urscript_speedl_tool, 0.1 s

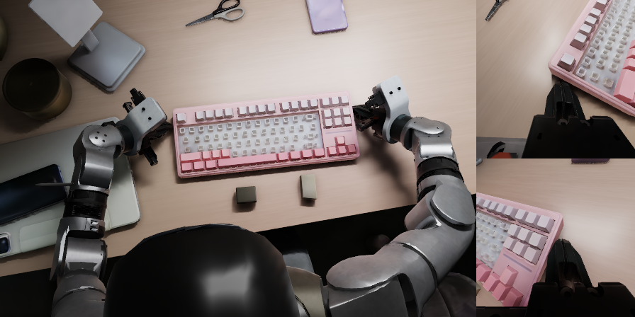R 239 721 264, -50 66 56, 84 21 50, 0. L -140 719 229, 56 71 43, 58 4 -82, 0. Camera 735, 0 98 22, 100 0 0

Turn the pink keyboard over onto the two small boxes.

speedl(in_tool([0.007, -0.014, -0.002, 0.07, 0.04, 0.01]), a=5) # right
rq_move(255) # right
speedl(in_tool([0.010, 0.006, -0.009, -0.03, 0.04, 0.02]), a=5) # left
rq_move(254) # left
